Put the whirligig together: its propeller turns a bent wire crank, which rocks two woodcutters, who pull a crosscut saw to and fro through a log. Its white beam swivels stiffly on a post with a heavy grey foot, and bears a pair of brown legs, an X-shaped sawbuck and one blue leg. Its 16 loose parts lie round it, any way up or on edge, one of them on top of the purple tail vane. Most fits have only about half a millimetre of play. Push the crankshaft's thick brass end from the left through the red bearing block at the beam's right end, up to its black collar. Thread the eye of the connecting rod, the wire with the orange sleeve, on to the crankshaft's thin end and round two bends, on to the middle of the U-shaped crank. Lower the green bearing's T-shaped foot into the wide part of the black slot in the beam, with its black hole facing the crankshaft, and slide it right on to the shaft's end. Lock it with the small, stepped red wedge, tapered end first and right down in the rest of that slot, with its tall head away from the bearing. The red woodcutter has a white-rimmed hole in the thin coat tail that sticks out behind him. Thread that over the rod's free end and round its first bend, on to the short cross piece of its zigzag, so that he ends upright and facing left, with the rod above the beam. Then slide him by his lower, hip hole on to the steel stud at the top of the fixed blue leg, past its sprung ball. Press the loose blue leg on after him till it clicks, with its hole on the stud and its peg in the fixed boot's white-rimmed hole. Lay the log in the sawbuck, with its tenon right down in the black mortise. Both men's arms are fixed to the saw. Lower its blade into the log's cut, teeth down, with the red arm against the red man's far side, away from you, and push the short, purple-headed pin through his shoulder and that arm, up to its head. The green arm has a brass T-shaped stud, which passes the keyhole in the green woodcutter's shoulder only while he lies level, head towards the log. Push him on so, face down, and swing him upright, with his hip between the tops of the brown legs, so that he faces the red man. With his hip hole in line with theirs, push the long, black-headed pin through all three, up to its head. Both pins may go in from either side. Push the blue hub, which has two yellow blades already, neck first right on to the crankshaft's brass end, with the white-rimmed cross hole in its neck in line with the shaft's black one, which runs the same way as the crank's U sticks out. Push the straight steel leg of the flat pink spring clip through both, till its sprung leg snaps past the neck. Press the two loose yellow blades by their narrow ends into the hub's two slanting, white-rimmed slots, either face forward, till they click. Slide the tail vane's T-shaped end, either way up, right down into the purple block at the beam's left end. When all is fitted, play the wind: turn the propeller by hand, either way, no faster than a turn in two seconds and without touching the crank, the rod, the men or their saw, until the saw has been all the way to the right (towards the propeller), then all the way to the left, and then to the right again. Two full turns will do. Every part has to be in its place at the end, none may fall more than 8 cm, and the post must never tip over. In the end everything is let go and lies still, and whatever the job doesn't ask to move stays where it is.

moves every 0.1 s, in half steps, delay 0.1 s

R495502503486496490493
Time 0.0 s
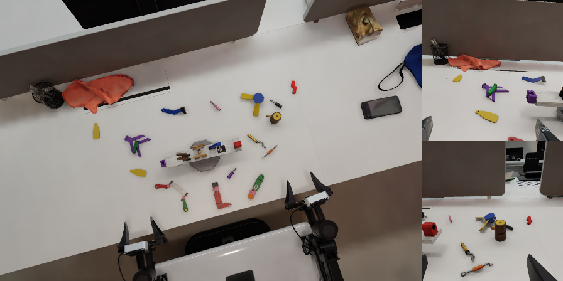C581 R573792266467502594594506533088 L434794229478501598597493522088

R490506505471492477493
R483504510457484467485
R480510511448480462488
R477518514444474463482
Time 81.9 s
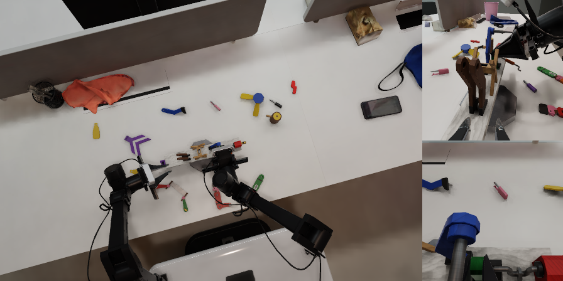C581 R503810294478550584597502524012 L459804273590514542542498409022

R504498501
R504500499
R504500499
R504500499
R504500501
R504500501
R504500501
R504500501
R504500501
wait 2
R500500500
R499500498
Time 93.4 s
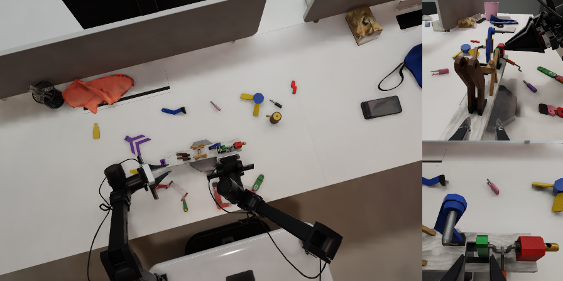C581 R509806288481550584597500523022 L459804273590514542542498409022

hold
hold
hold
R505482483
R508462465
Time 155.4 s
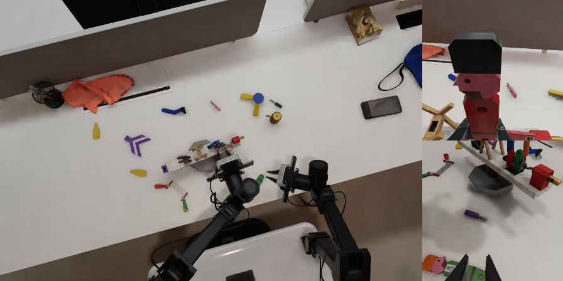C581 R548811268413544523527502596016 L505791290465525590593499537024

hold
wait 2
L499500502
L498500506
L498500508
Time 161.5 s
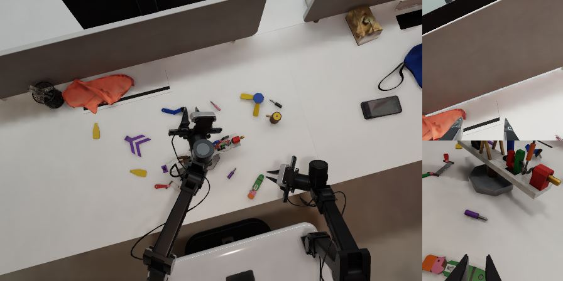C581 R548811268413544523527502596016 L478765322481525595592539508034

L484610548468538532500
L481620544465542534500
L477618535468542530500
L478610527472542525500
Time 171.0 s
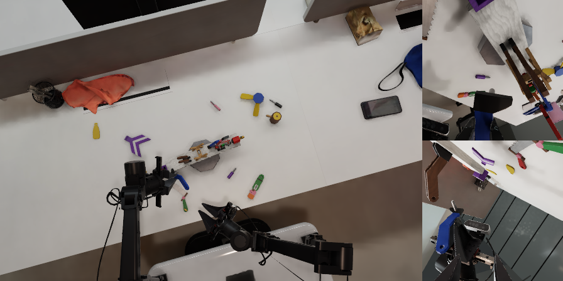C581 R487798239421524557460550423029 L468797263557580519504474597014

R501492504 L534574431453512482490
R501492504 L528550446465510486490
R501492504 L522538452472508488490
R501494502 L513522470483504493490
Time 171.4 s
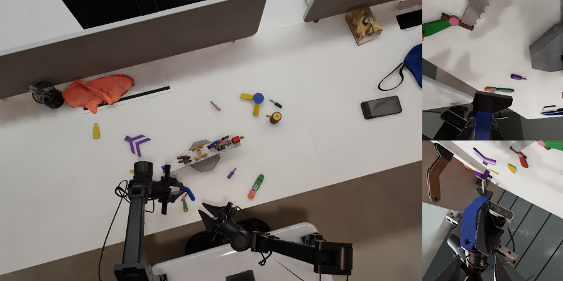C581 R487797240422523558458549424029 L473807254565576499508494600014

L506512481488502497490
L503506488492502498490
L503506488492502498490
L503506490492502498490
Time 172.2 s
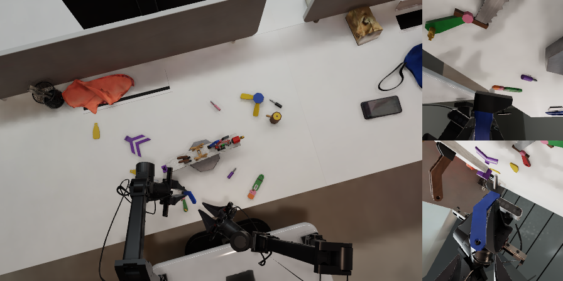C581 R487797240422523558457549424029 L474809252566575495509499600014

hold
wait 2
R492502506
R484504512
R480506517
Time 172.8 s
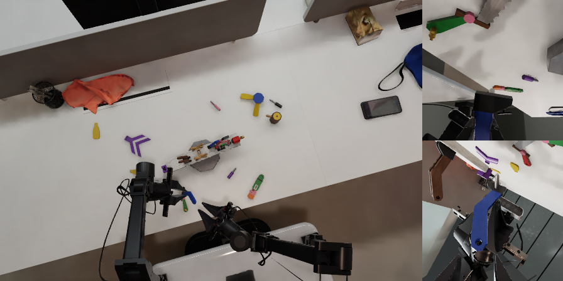C581 R486797241422522559456549424029 L474809252566575495509499600014

R481506515502498501500
R487504509
R488504507
R487504509
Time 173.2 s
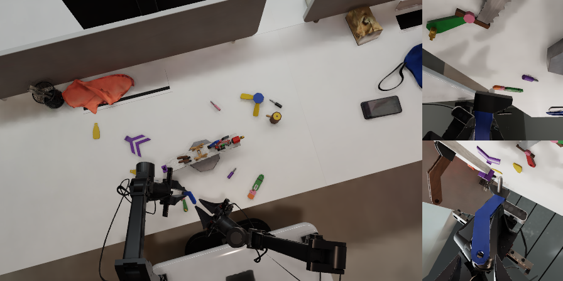C581 R484797243422521559456549425029 L474809252566575495509499600014

R488506507
R488504507
R485504508
R487506509
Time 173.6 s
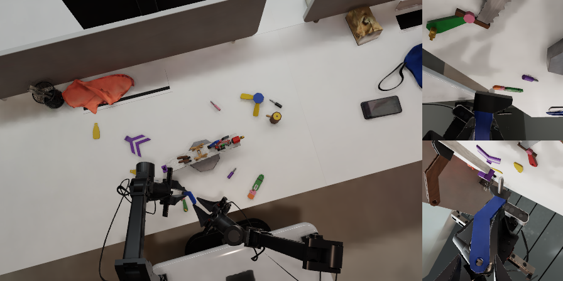C581 R481798245422521559456549425029 L474809252566575495509499600014

R493504504
R496502501
hold
hold
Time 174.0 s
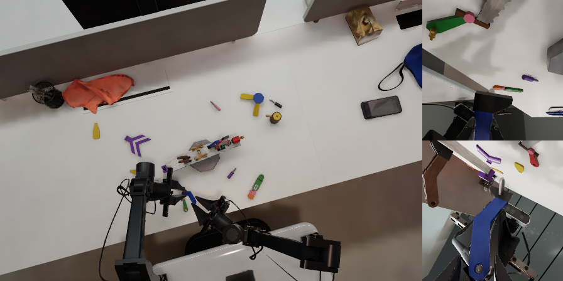C581 R481798245422521559456549425029 L474809252566575495509499600014

hold
hold
hold
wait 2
R500502500500498500470
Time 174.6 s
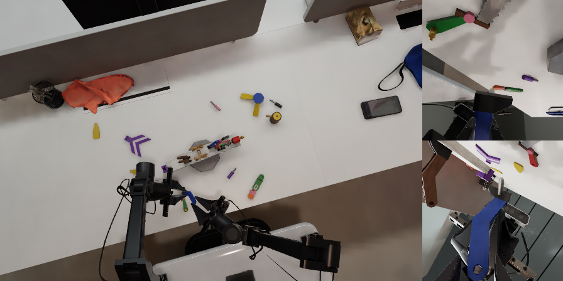C581 R480798245422521559457549424029 L474809252566575495509499600014

R500502500500498500470
R500502500500500500483
R501502498500500500483
R501502498500500500483
R502500501
R502500501
R500500500
R500500500
R500502500 L500500500500500500514
R500500500 L500500500500500500512
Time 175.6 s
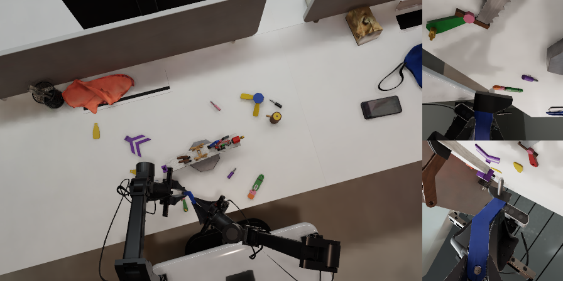C581 R480798246422521558457549424017 L474809252566575495509499600015

R500500500 L500500500500500500510
hold
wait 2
L485484500
L471468500
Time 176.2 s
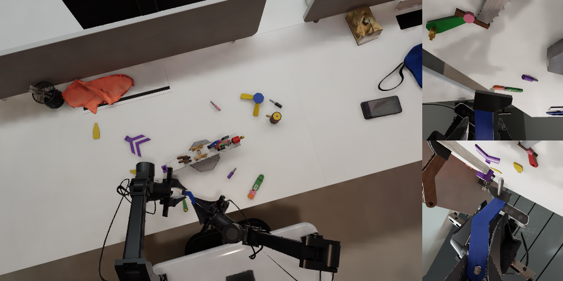C581 R480798245422521558457549424017 L473808252566575494509499600025

L465462500
L467468499
L480482496
L490494497
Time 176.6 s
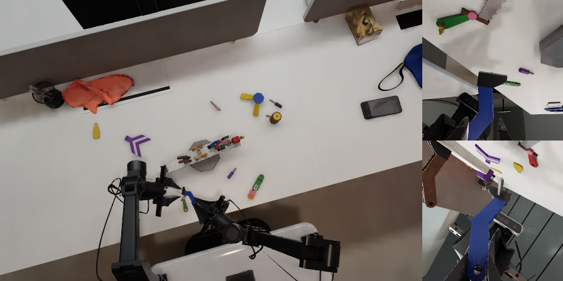C581 R480798245422521558457549424017 L468802253567574495509499600025

L496502499
L496502499
hold
hold
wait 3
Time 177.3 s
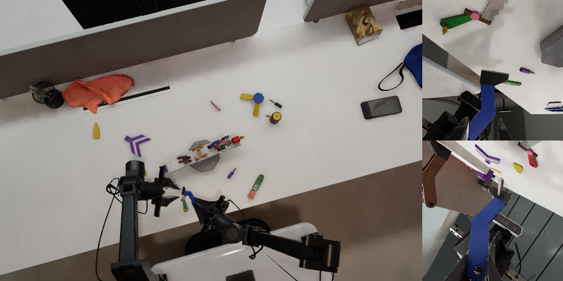C581 R480798245422522558457549424017 L468802252567574494509499600025

hold
hold
R489512503499502498490 L500500500514514502500
R479526509499504496490 L502500501529528500500
R484524506 L504498499546544499500
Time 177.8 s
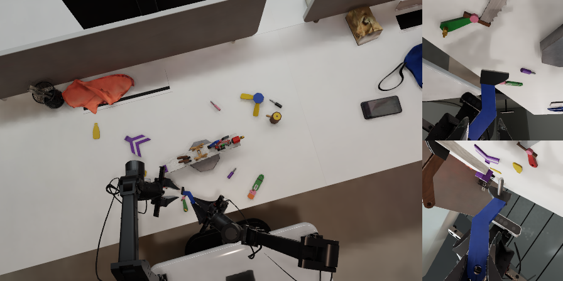C581 R478801246422523558458550424017 L467802252566575495516493598025

R495510505 L504498499556556499500
R499494504 L504496501561560499500
R499496502 L506498502563562499500
L506498502563562499500
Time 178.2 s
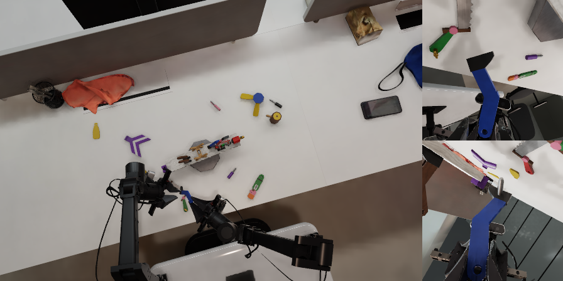C581 R477802246423524559458550424017 L468802251566575498547462580025

L506498500564564502500
L506496500564564502500
L506496502564564502500
L506498502564564502500
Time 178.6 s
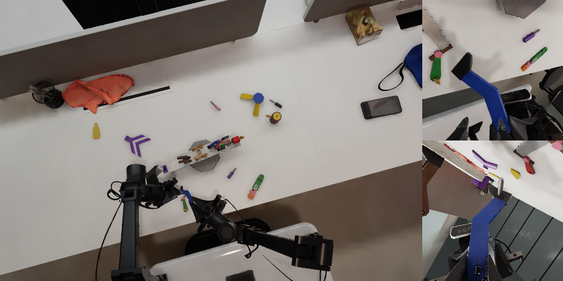C581 R478802246423523559457550425017 L468801250565576501570439537025

L506498502564562502500
L506498502563562504500
L505496504563564504500
L505496504563564504500
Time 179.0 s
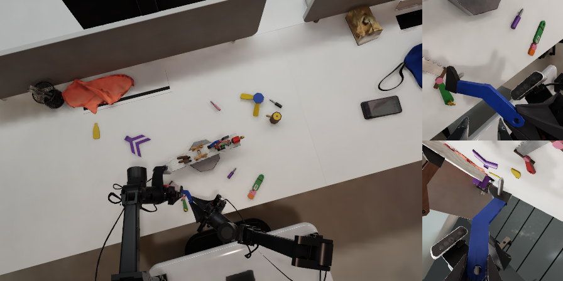C581 R477802246423523559457550425017 L469801249566575504575436485025

L506498502563564504500
L506496502563564506500
L508496502563564506500
L506496502563564506505
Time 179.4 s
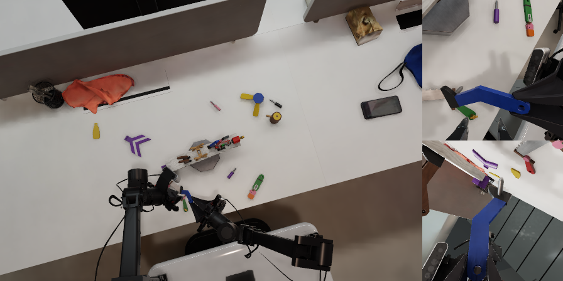C581 R477802246423523559457550425017 L469801248566575506561452437025

L506498502563564506505
L506496502563564506500
L507496504564564508500
L508496502564562508500
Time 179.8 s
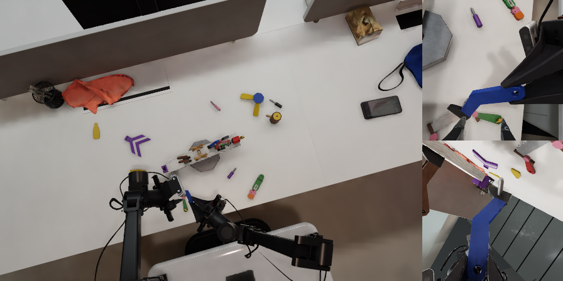C581 R477802246423523559457550425017 L469802247566575508532483407030

L506496502562562507500
L505496504562564509500
L505496504562564509500
L508496502562562509500
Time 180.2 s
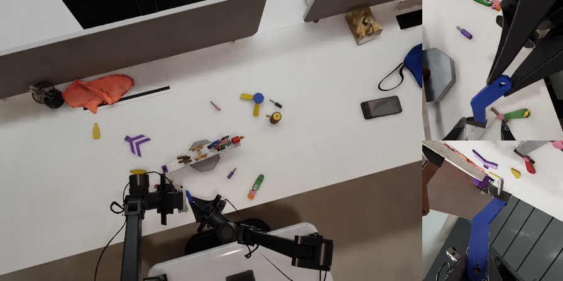C581 R477802246423523559457550425017 L469802247566575510494519402030

L506496502562562509500
L506496502552552509500
L506496502540540505500
L505498504524522503500
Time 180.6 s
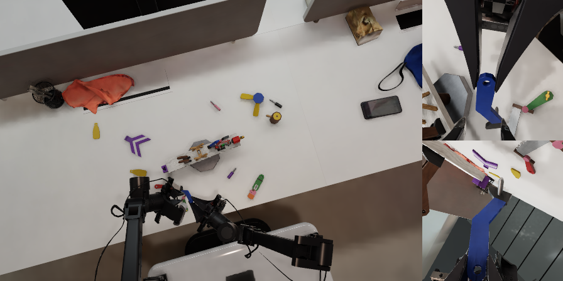C581 R477802246423523559457550425017 L469801247565575512463546419030

L505498504512510501500
L505496504504504499500
L503498503
L503498503
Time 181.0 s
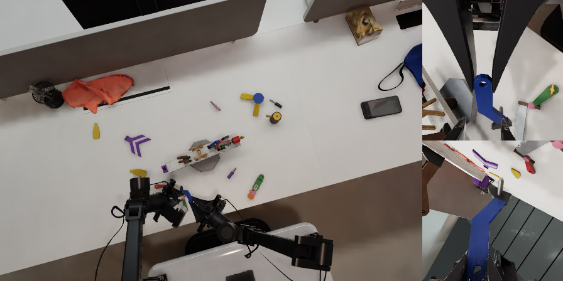C581 R477802246423523559457550425017 L469801248565575513459549423030

L503498503
L503498503
L503498503
hold
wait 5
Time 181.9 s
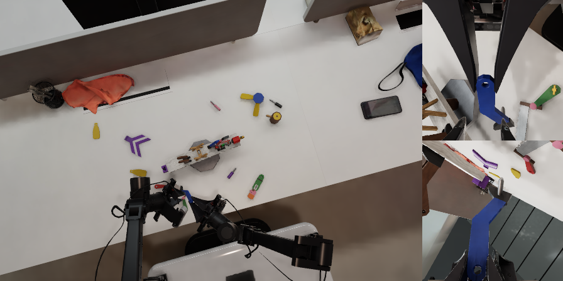C581 R477802246423523559457550425017 L470801248566574513459550423030

hold
L506508502
L513514504
L516520502
L514520502496498499500
L508514502
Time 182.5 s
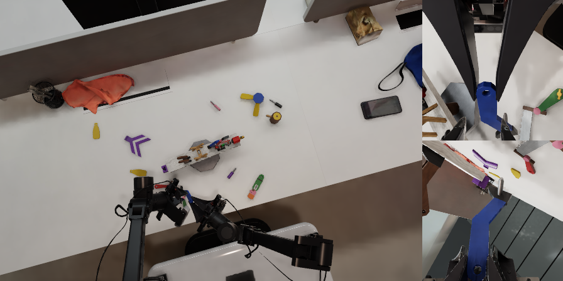C581 R477802246423523559457550425017 L472804249566574513459550424030

L506512502
L508512500
L509514498
L508514500
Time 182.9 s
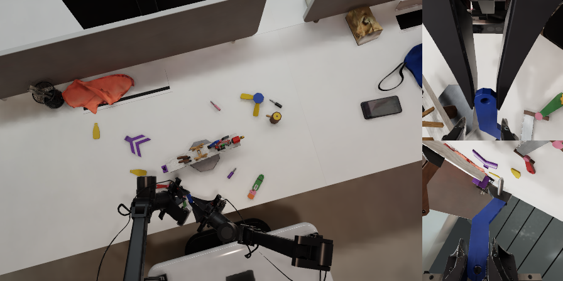C581 R477802246423523559457550425017 L474806249567574512459550424030

L508514502
L506512502
L502510501
L500506500
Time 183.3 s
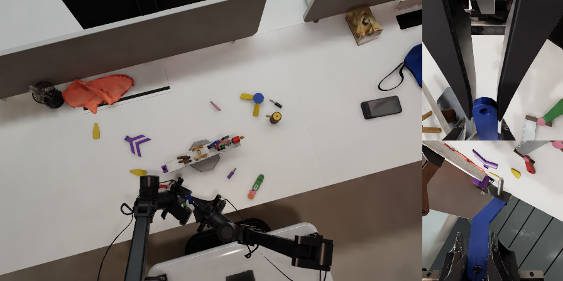C581 R477802246423523559457550425017 L476807249567573513459550424030

L499504498
L499504498
L497504497
L497504497
L498504499
hold
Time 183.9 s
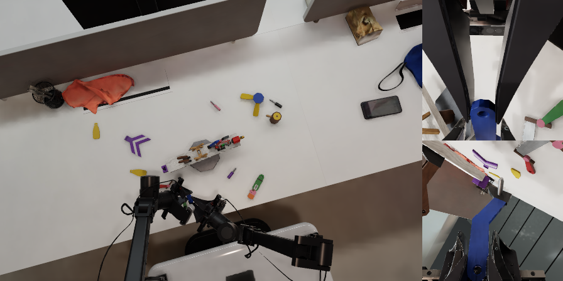C581 R477802246423523559457550425017 L476808249567573512460550423030

hold
hold
hold
L498500499500500500470
